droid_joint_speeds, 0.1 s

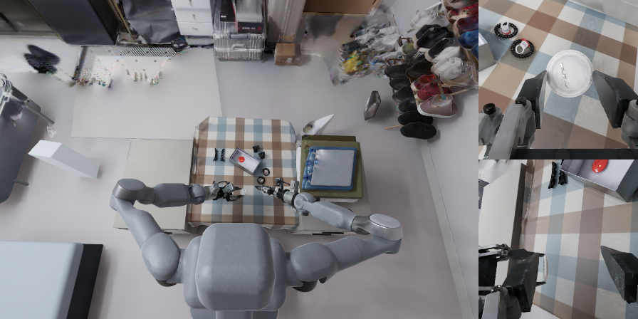R joints -6 20 -76 107 109 -1 -5, 384 -125 219, 39 67 -63, 21 -73 -65, 62. L joints -5 -49 95 -95 -64 -11 3, 356 -23 171, 19 -79 -59, -93 -34 15, 43. Camera 63 1 1528, 34 0 -94, 3 -100 1

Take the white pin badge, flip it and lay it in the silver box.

[-0.41, 0.07, 0.30, -0.24, 0.31, -0.13, -0.66, 0.29, 0.12, 0.24, -0.02, 0.24, 0.17, -0.85, 0.56, 0.65]
